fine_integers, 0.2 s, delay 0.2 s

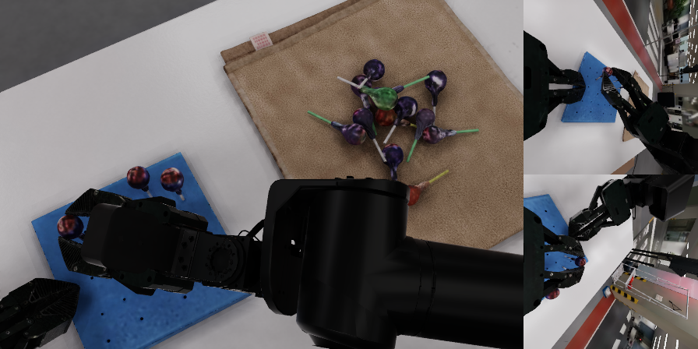R 539 110 81, 66 56 -51, 73 -63 26, 25. L 491 146 27, 28 -73 -62, -94 -34 -3, 0. Camera 236 38 745, 36 -19 -91, -46 -89 0
53910,11006,8136,-22485,-12415,-14443,2536,49099,14581,2689,20021,-14303,9992,0

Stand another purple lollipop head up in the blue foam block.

54088,11194,7718,-22491,-12433,-14387,0,48413,15295,1045,20359,-14321,9582,0
